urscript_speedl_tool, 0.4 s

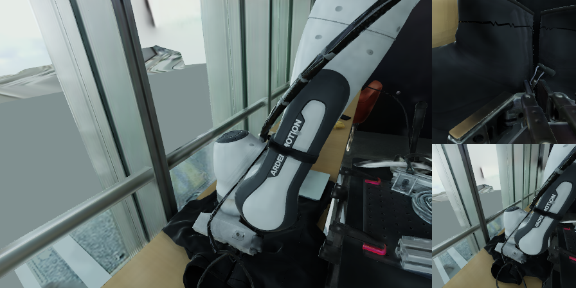R 14 511 393, -1 100 -1, -86 -1 51, 14. Camera 559, -4 42 91, 100 10 0

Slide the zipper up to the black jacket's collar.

speedl(in_tool([0.098, -0.014, -0.013, 0.00, -0.01, 0.00]), a=5)
rq_move(255)
